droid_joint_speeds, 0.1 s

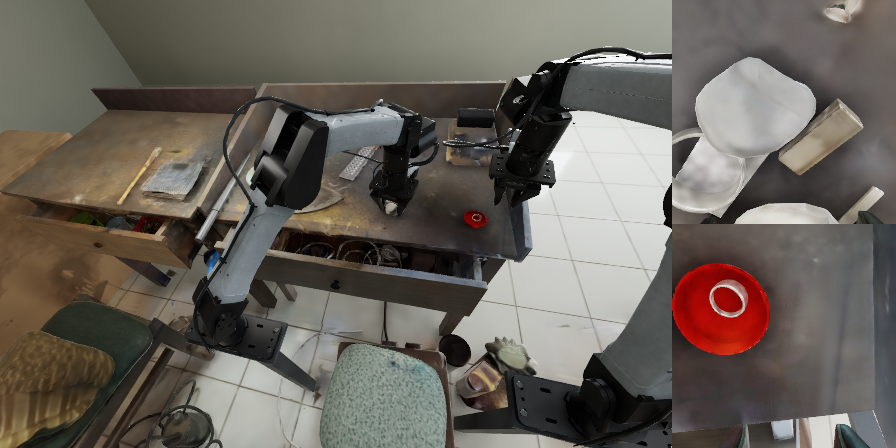R joints 16 113 94 -72 0 24, 353 -207 101, -2 0 -100, -13 -99 0, 28. L joints -37 141 119 -70 0 -21, 374 29 15, -2 2 -100, -28 -96 -1, 46. Camera -94 -3 559, 57 24 -79, 23 -96 -12

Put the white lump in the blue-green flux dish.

[0.00, 0.00, 0.00, 0.00, 0.00, 0.00, 0.72, -0.01, 0.01, 0.01, -0.01, -0.01, 0.00, 0.56]
